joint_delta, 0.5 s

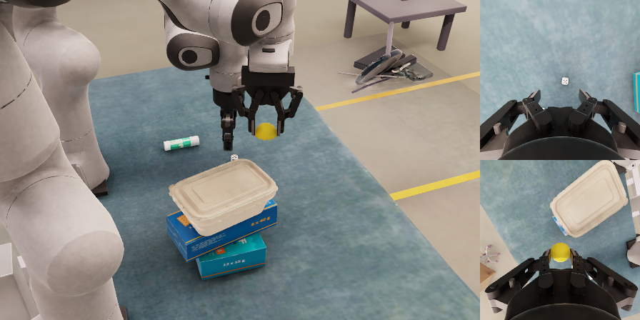R joints 21 -10 13 -138 1 128 98, 387 9 233, 0 -2 -100, -94 35 -1, 41. L joints 32 -1 -37 -161 5 160 -37, 369 221 69, 0 4 -100, -31 -95 -4, 83. Camera 91 -769 783, 24 76 -61, 96 -29 1

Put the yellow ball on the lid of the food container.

R500299475285557520525460 L457636588543707565373502
